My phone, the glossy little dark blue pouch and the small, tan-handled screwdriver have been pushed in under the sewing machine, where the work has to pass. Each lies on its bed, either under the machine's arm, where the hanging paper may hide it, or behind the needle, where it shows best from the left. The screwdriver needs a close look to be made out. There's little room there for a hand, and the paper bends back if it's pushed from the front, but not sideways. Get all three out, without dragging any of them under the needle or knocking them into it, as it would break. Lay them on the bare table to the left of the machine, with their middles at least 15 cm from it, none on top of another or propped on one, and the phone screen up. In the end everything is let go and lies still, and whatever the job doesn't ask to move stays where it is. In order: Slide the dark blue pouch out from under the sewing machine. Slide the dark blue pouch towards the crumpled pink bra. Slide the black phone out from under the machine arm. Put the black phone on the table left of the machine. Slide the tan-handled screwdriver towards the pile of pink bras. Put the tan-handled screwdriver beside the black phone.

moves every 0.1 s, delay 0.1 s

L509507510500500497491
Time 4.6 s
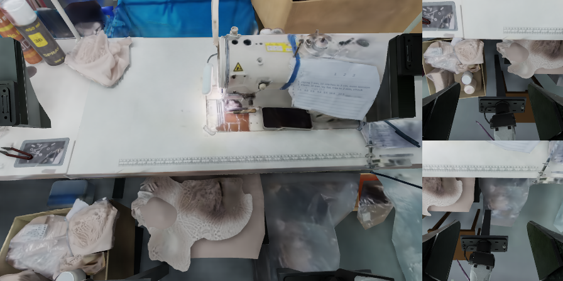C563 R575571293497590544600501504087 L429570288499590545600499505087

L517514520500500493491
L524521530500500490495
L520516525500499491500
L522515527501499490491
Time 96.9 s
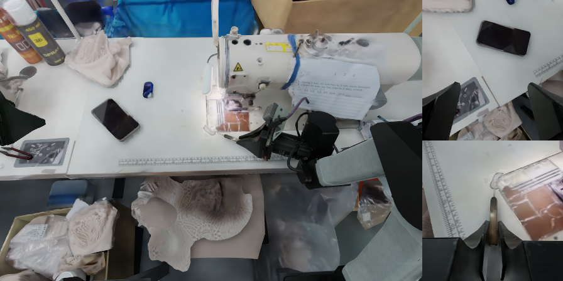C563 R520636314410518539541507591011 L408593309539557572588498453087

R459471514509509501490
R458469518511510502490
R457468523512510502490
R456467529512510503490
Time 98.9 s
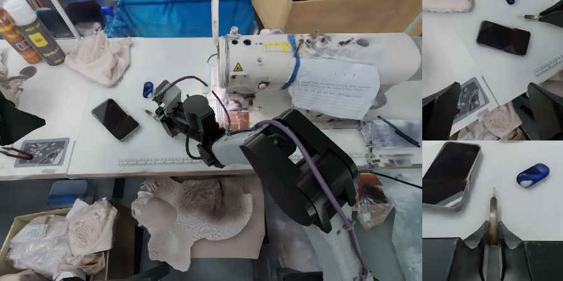C563 R460637335418519554555501583011 L408593309539557572588498453087

R480493509504503503490
R483493508504503503490
R486493507503503503490
R489496505503503502490
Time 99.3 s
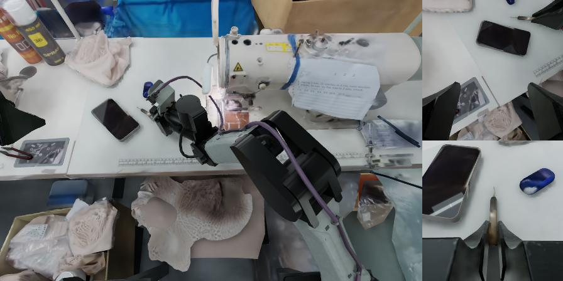C563 R456638337418518555556500583011 L408593309539557572588498453087

R491498504503503502490
R492501503503503502490
R492502503503502502490
R493502502502502502490
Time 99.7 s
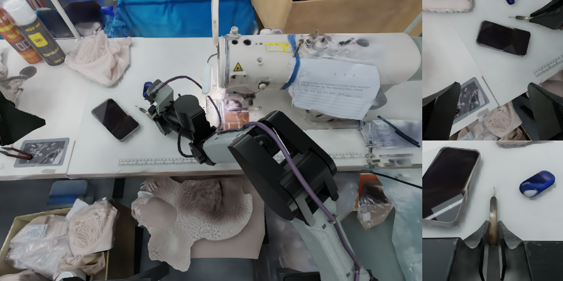C563 R455638338418517555556500583011 L408593309539557572588498453087

R494502501502502501490
R494502501
R494502500
R494502501
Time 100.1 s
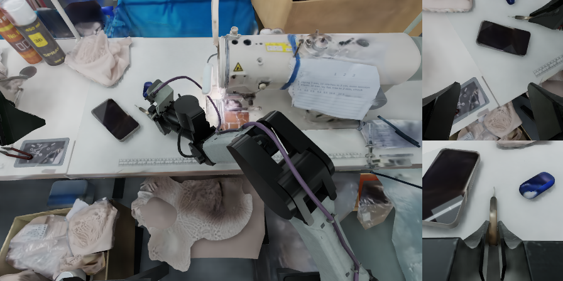C563 R455638338418516555556500583011 L408593309539557572588498453087

R496502500
R497502499
R499502499
R499502499
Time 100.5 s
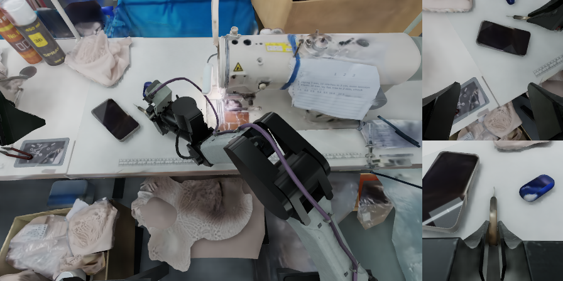C563 R454638339419515557558499582011 L408593309539557572588498453087

R500502499
R500502499
R500502499
R500502499
R500502499
R500502499
R500502499
R500502499
R500503499
R500505499
R500505499499500500523
R500505499499500499523
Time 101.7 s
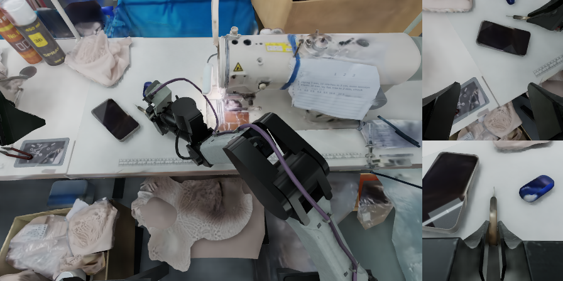C563 R454638339419514558558499581012 L408593309539557572588498453087

R501505499499500499519
R501505498
R501505498
R501505498
R504494496
R506482494
R509471492
R512460491
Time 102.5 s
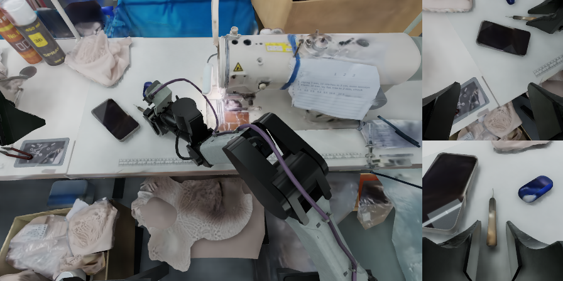C563 R454638339420514558558499581032 L408593309539557572588498453087

R518441488
R522421486
R517422492505500505518
R508426501508500508518
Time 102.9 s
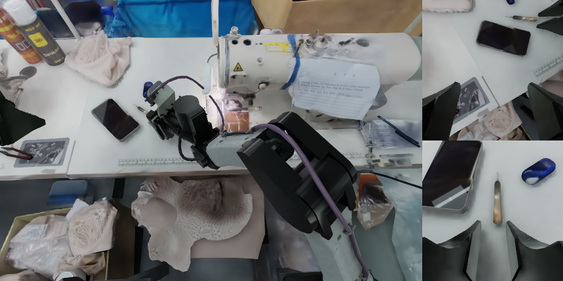C563 R459635332421525556558502581036 L408593309539557572588498453087

R513440495509500508511
R524453483507500506500
R523451484507500506500
R520436487511500510519
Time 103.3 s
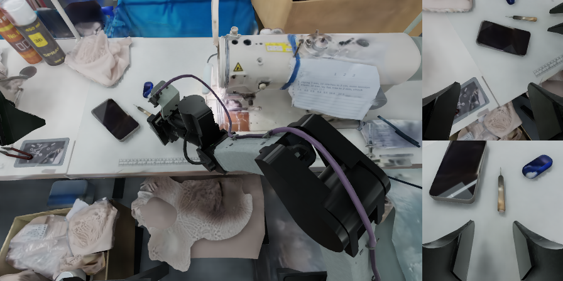C563 R464633327422529555558502581050 L408593309539557572588498453087

R517430490513500512519
R520434488513500511511
R512435496513500512500
R509435499514500512519
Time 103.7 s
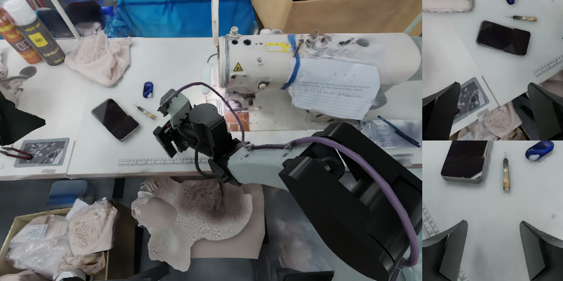C563 R470631319422531555558503581068 L408593309539557572588498453087

R508437500514500512519
R509439498513500512511
R507438500514500512500
R506438501514500512500
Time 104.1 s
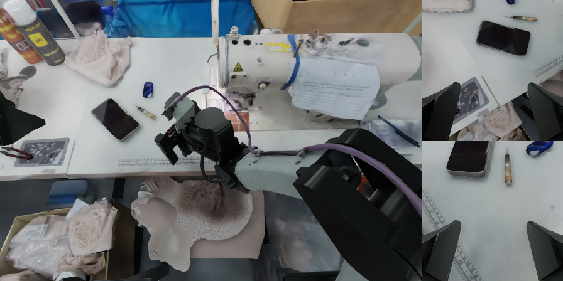C563 R473630316422531555558503581086 L408593309539557572588498453087

R506439502514500512500
R506440502514500512500
R506441502514500512500
R505442503513500512500
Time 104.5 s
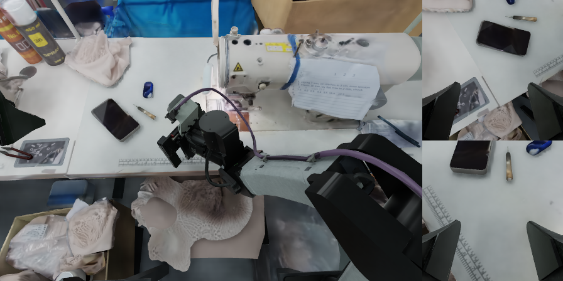C563 R475629314422530555558503581086 L408593309539557572588498453087

R503442505514500512500
R500442507514499512500
R500443508513499512500
R500444508513500512500
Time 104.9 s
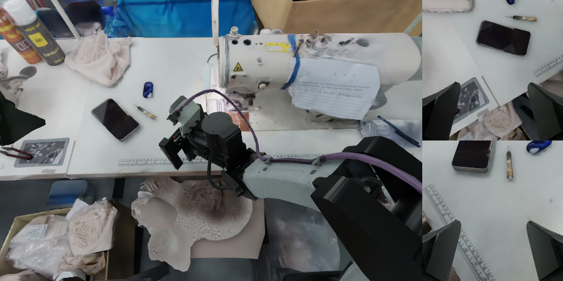C563 R476628313422530555558503581086 L408593309539557572588498453087

R500444508513500512500
R500448508513500511500
R500458506510500509500
R499473504507500506500
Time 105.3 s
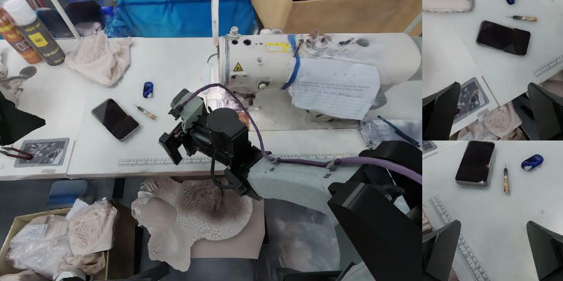C563 R476619314420521556558501582086 L408593309539557572588498453087

R500488501504500503500
R500498500
hold
hold
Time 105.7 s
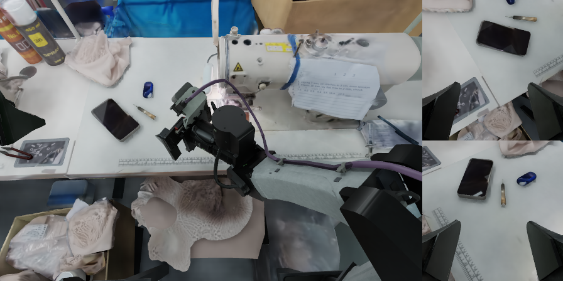C563 R476614315419514557558499582086 L408593309539557572588498453087

hold
hold
hold
hold
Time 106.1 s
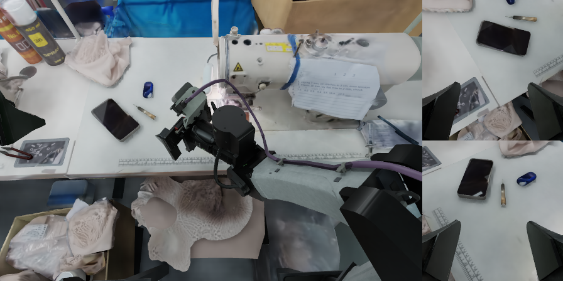C563 R476614315419514557558499582086 L408593309539557572588498453087

hold
hold
hold
hold
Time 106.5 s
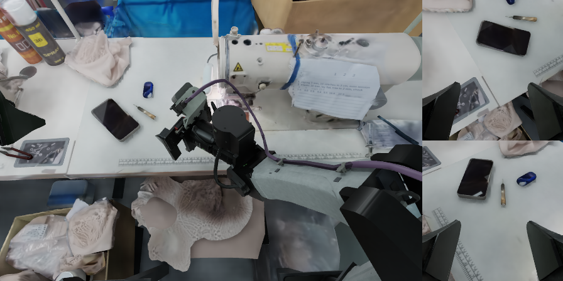C563 R476614315419514557558499582086 L408593309539557572588498453087

hold
hold
hold
hold
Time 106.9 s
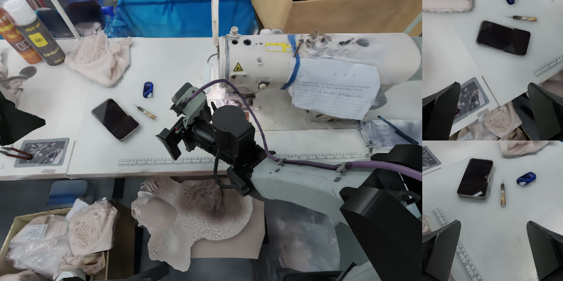C563 R476614315419514557558499582086 L408593309539557572588498453087

done
